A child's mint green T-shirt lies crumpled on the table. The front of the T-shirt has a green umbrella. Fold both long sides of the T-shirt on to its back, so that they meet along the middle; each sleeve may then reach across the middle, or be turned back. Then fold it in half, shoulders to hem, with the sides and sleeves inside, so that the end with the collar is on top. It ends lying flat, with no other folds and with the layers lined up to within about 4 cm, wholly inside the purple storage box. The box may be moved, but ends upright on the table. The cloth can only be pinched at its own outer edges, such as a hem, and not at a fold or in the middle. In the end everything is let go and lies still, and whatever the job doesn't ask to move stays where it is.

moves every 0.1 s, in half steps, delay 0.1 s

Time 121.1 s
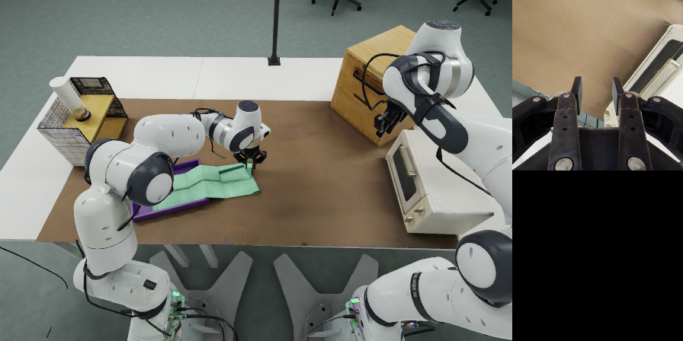C556 R604672399500600500587500549034e612617280 L493749421499600499600501495032e428630337

L511510513
L509510511502502498468
L506510508500502500468
L504506506500502500469
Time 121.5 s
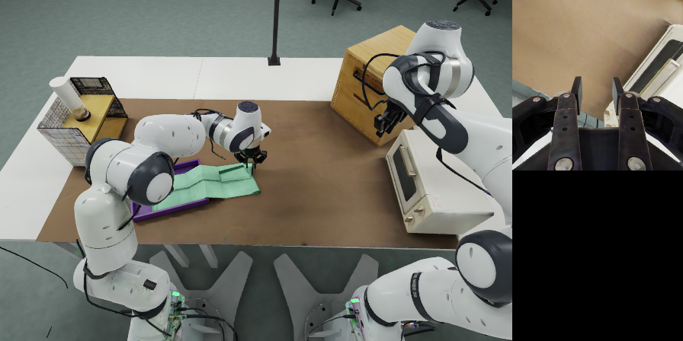C556 R604672399500600500587500549034e612617280 L494750422500600500600500495024e428631337

L504502506500500500484
L504498506500500500488
L504496506500500500488
L504498504500500500488
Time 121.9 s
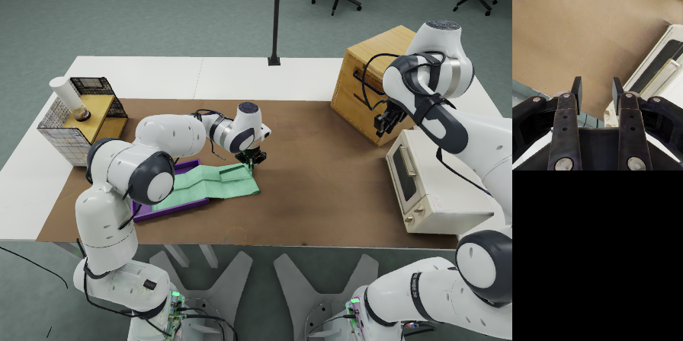C556 R604672399500600500587500549034e612617280 L494751423500600500600500494012e428631338

L502498502
hold
hold
hold
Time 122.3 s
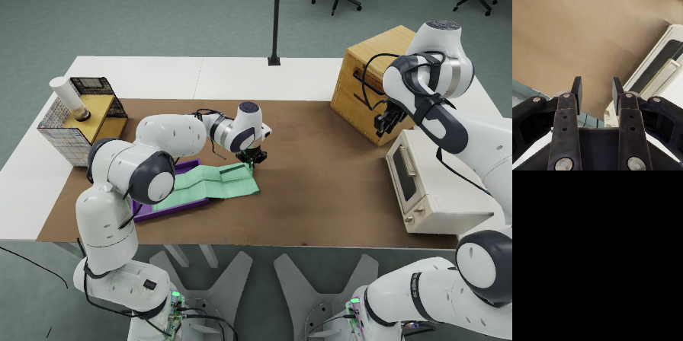C556 R604672399500600500587500549034e612617280 L494751423500600500600500494012e428631338

hold
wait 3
L488458497
L480418495
L467382492500500498490
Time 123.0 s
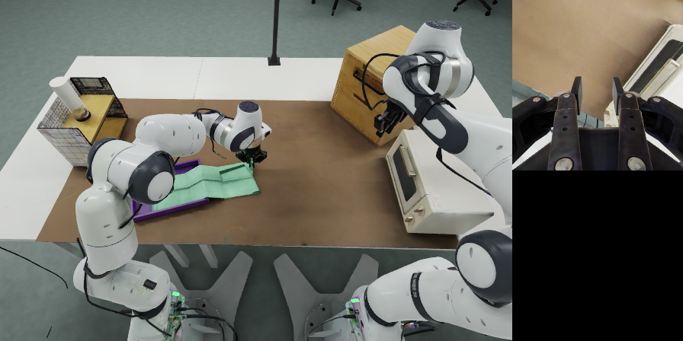C556 R604672399500600500587500549034e612617280 L494749424500600500600500494012e427630337

L457358485500500494490
L448354475501500488490
L442358470501502482490
L430372462505502476490
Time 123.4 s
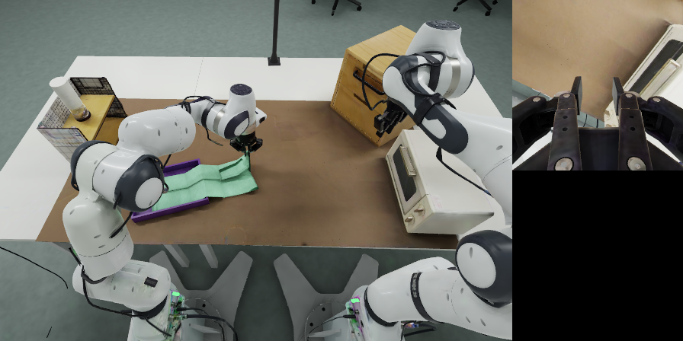C556 R604672399500600500587500549034e612617280 L489731426503600502600497495012e424625330

L419384455504502472490
L405398452508502467490
L395408448510502463490
L393424450510500465490
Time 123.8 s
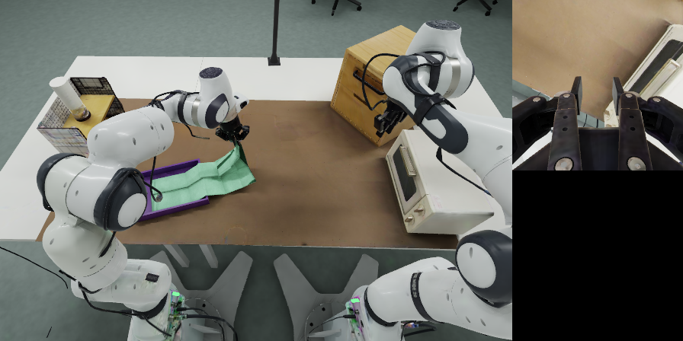C556 R604672399500600500587500549034e612617280 L479713424518598504598483493012e419619316

L397436452512500465490
L411448455510500469490
L417456455510500467490
L417458457510500467490
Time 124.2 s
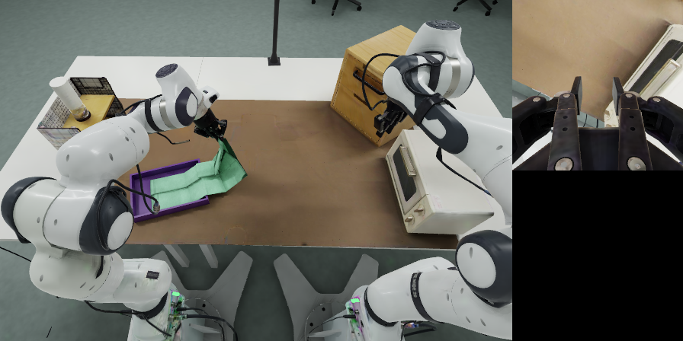C556 R604672399500600500587500549034e612617280 L463703421534593509594466492012e416615301

L423460459510500467490
L419466459510500467490
L417470459510500467490
L423478461510500469490
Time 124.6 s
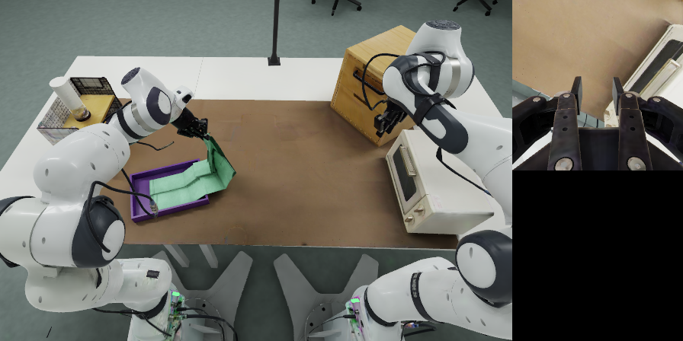C556 R604672399500600500587500549034e612617280 L452698419546588512589455490012e414615294

L421486461510500469490
L419494461510500469490
L424498463508500471490
L422502465508498471490
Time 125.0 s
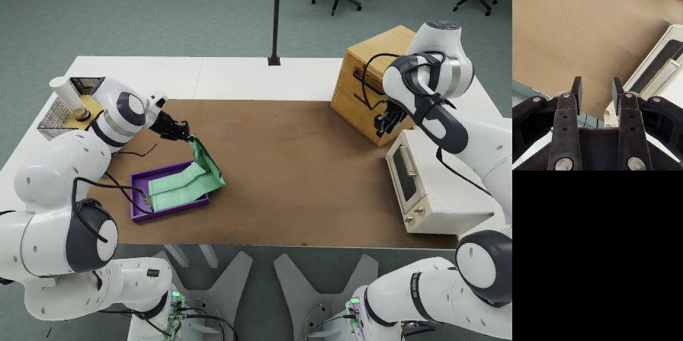C556 R604672399500600500587500549034e612617280 L436698415557581514582444488012e411615290

L424504467510498469490
L428504468510498471490
L426510468510498471490
L426514472510500473490
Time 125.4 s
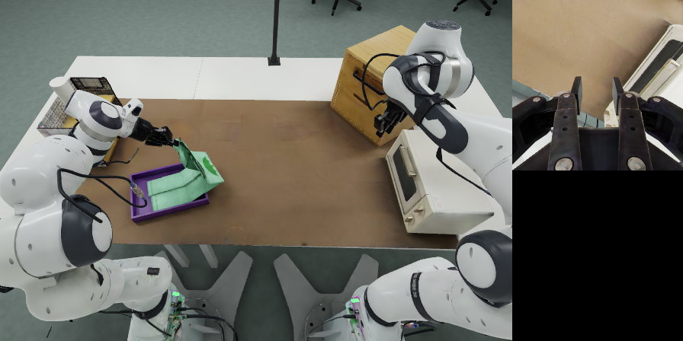C556 R604672399500600500587500549034e612617280 L425700412564575516577437486012e409615290

L430518476509500475490
L431526480509498477490
L433534484509498477490
L437536486509498479490
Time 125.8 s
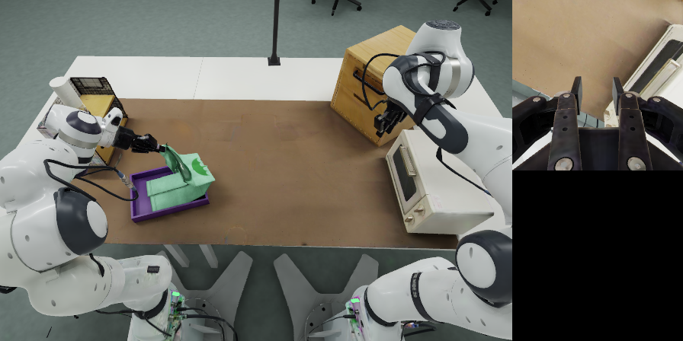C556 R604672399500600500587500549034e612617280 L411704408571568518570431484012e405615293

L435540486507498482490
L433540486507498482490
L435536490507498482490
L431536492507498484490
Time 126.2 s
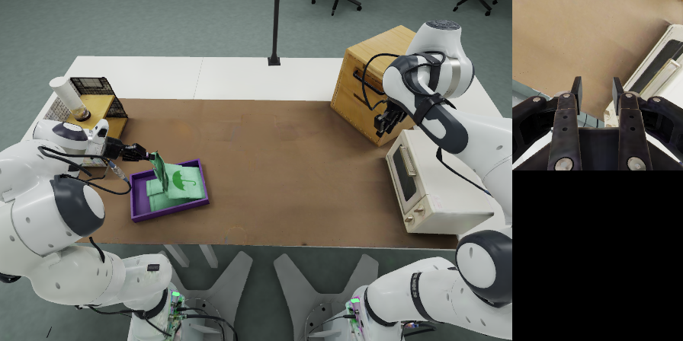C556 R604672399500600500587500549034e612617280 L400712404575564518566427483012e402615299

L428538496507498486490
L430536498507498488490
L432544500507498490490
L432550500507498490490
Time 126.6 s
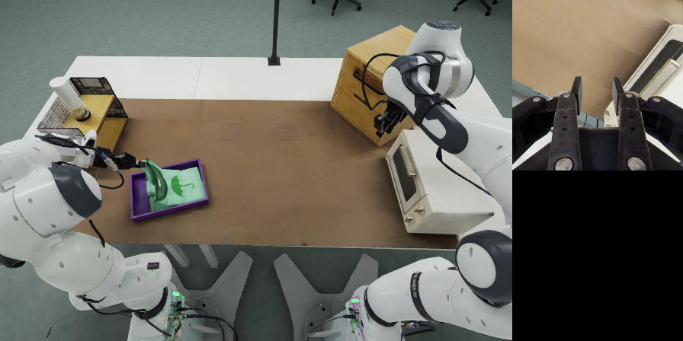C556 R604672399500600500587500549034e612617280 L389719402577561519564425482012e398616306

L444544503505498492490
L458554507505496492490
L473562510506496494490
L487544511506496494522
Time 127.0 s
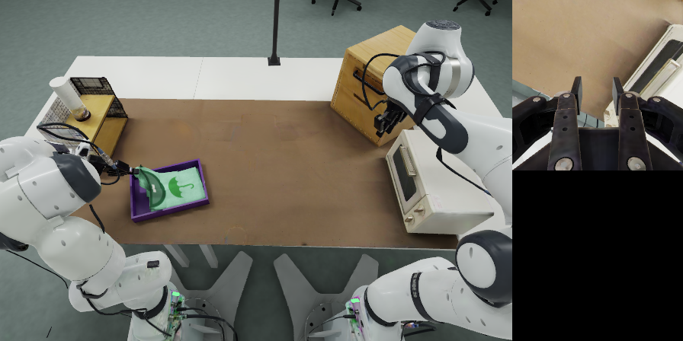C556 R604672399500600500587500549034e612617280 L382729400578560518562424481012e395619314

L491526513506496496522
L491506515506496496522
L493494514506494498514
L493490512508494498500
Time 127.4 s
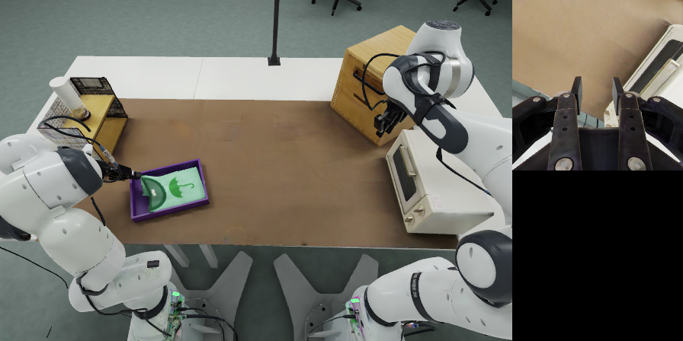C556 R604672399500600500587500549034e612617280 L382733400579559517562423481033e393620318

L495490512506494498500
L496492508506496498500
L498494504
L502496502
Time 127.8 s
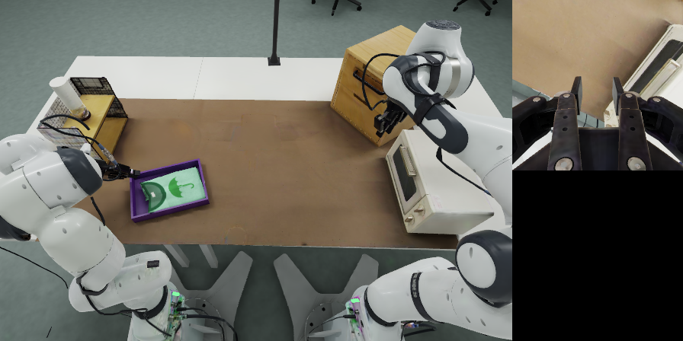C556 R604672399500600500587500549034e612617280 L381732402579558521561423481034e393620318

L504498500
L506498498
L506500498
L486472493497500510500
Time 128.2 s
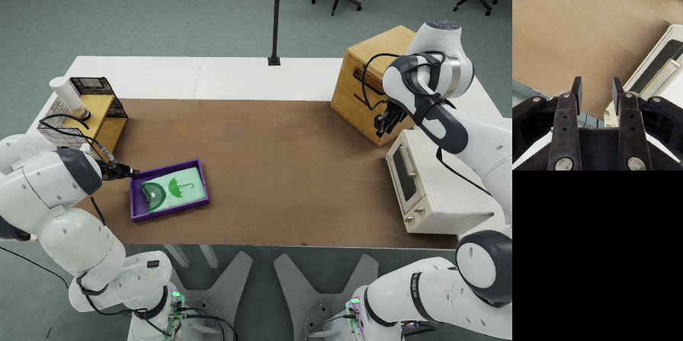C556 R604672399500600500587500549034e612617280 L381732402579558521561423480034e393620317

L467444488493500520500
L449420483490500531500
L437404478488498539500
L453426483490498531500
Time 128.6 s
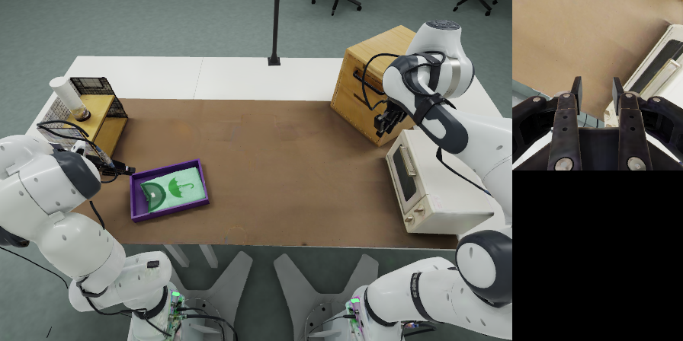C556 R604672399500600500587500549034e612617280 L377725401575563520566427481034e394619314

L469458488493496522500
L485490491493498514500
L490512493493498510500
L492518495493498508500
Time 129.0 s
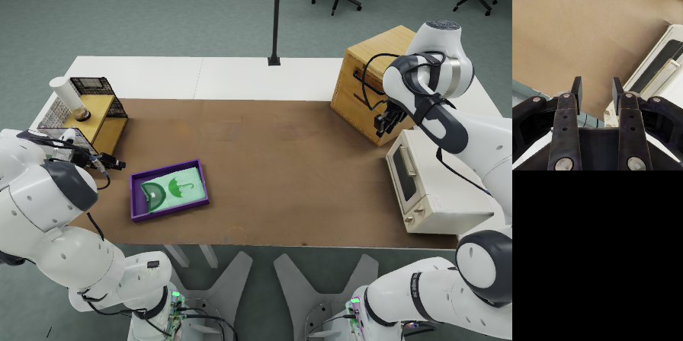C556 R604672399500600500587500549034e612617280 L373716400570569520571433481034e397617306

L490518495493498508500
L492514496495498508500
L496510498496498504500
L500504498
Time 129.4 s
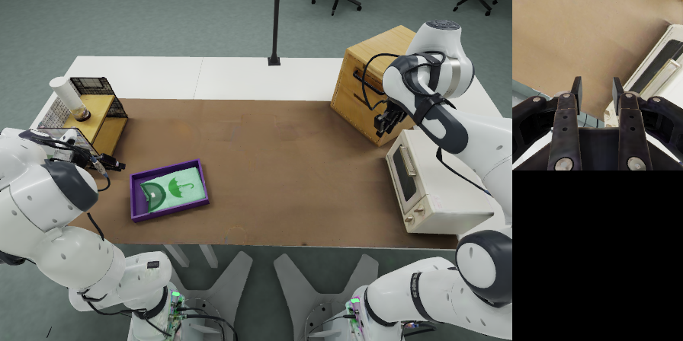C556 R604672399500600500587500549034e612617280 L372717400568571518574434483034e397617306

L500502498
hold
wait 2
L500454500495498514500
L498410500490496531500
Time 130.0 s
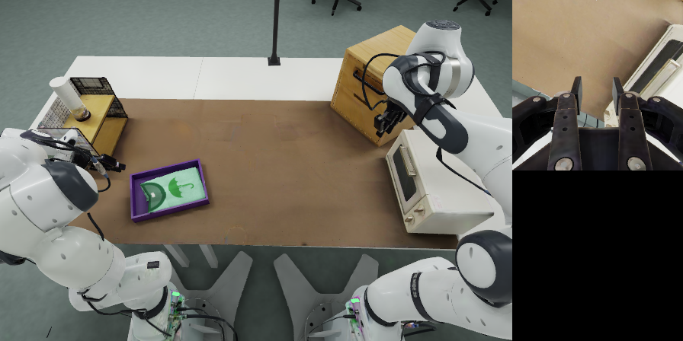C556 R604672399500600500587500549034e612617280 L372718399567572518574435485034e398616305

L500366502488496541500
L502336504491494547500
L502374500494496534500
L502424498497496518500
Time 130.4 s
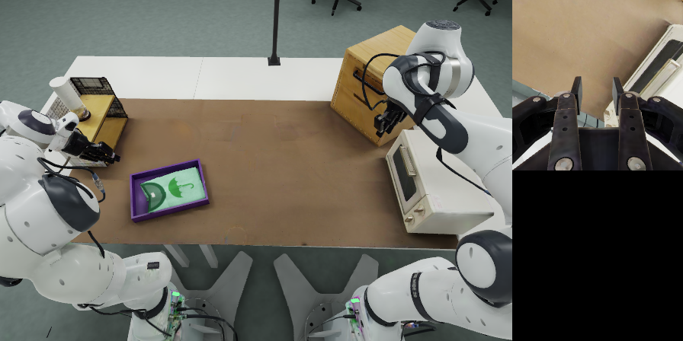C556 R604672399500600500587500549034e612617280 L371699400548587514588453490034e402615295

L500472496
L498500496
L500506498
L500506498
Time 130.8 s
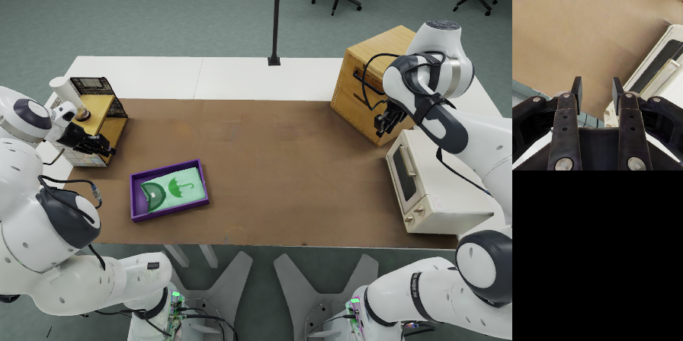C556 R604672399500600500587500549034e612617280 L371695400545588515589456491034e404615290

hold
hold
L500496498
L500492498
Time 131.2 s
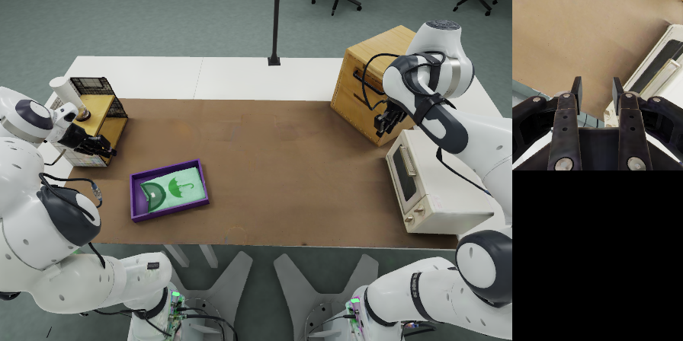C556 R604672399500600500587500549034e612617280 L371697400545588514589455492034e404615291

L500492498
L498494500
L498496502
hold
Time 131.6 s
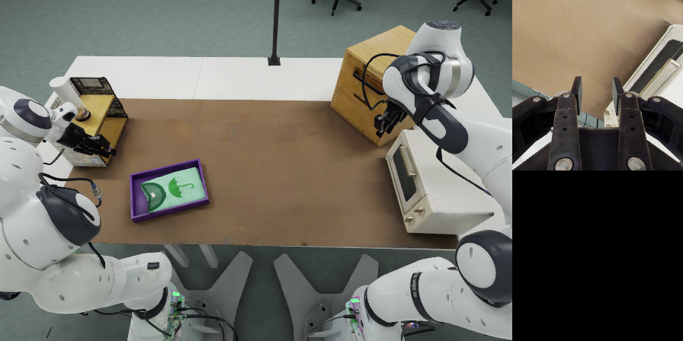C556 R604672399500600500587500549034e612617280 L371696399546588513589455492034e404615291

hold
hold
hold
hold
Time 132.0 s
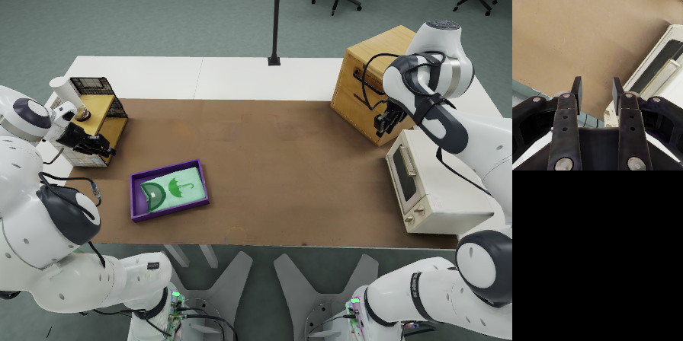C556 R604672399500600500587500549034e612617280 L371696400546588513589455492034e404615291

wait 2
L510522495496488508500
L517544491491476515500
L527566488485466523500
L535578484486460527500
L537578478486456529500
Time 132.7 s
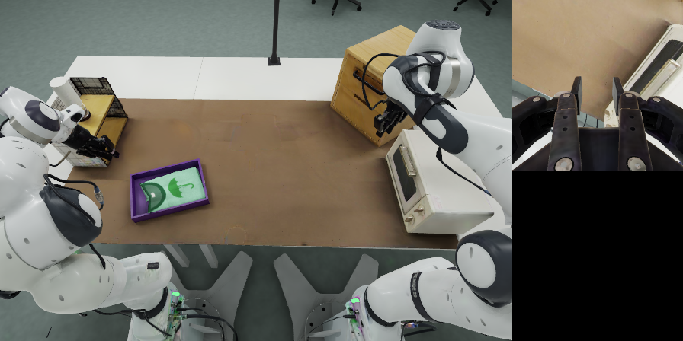C556 R604672399500600500587500549034e612617280 L373703400538592510592461506034e405615290

L534578474488456531500
L530576472490454531500
L528574470490454533500
L526574470490454533500
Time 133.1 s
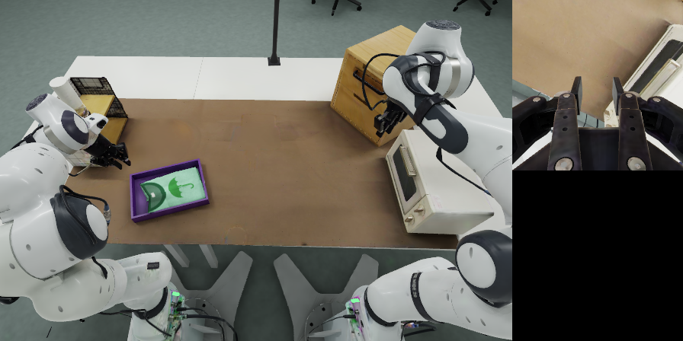C556 R604672399500600500587500549034e612617280 L378713398525596507593474526034e408615288

L524574470490454531500
L520576473490458529500
L515574477494464526500
L507562482497472522500
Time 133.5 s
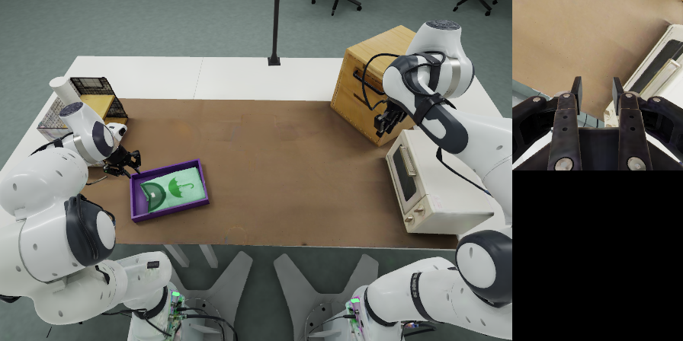C556 R604672399500600500587500549034e612617280 L383724395511599502588490546034e411615287

L501556488499480516500
L498550492501484512500
L494546496503488510500
L494540496505490510500
